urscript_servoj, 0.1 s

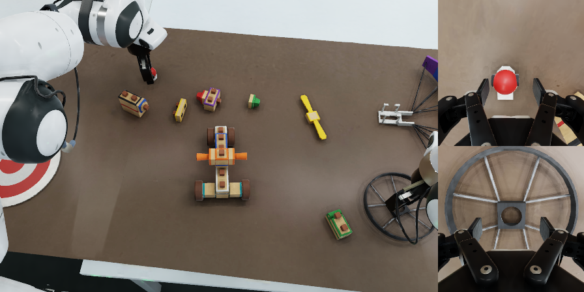R joints 36 -34 -41 -164 -31 134 -4, 337 -410 44, 0 0 -100, 48 -87 0, 76. L joints -15 34 1 -88 -2 124 65, 698 306 27, 1 -2 -100, -96 -29 0, 67. Camera -7 8 859, 49 6 -87, 10 -99 -1
servoj([0.6199, -0.5917, -0.7107, -2.8558, -0.5485, 2.3320, -0.0776]) # right
rq_move(33) # right
servoj([-0.2538, 0.5868, 0.0092, -1.5437, -0.0430, 2.1636, 1.1344]) # left
rq_move(60) # left

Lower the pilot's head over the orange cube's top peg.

rq_move(32) # right
servoj([-0.2524, 0.6134, 0.0062, -1.5173, -0.0478, 2.1703, 1.1370]) # left
rq_move(61) # left
